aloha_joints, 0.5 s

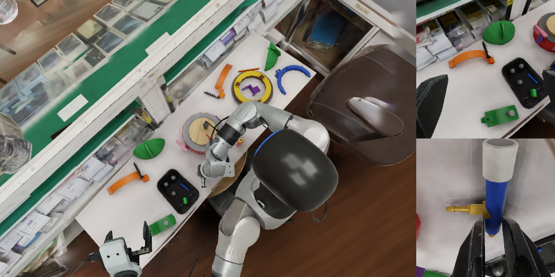R joints -80 1 86 10 -49 -36 63, 168 106 14, 16 18 -97, -77 64 -1, 13. L joints 56 70 91 -3 -47 42 -82, 164 352 254, 72 -40 -57, -48 -88 2, 82. Camera 82 155 919, 18 -16 -97, -67 -74 0
[0.980, 1.224, 1.583, -0.052, -0.826, 0.739, -1.426, 1.00, -1.394, 0.010, 1.508, 0.175, -0.855, -0.635, 1.106, 0.16]

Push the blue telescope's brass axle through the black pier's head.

[0.980, 1.224, 1.583, -0.052, -0.826, 0.739, -1.426, 1.00, -1.464, -0.033, 1.434, 0.085, -0.729, -0.643, 1.211, 0.00]
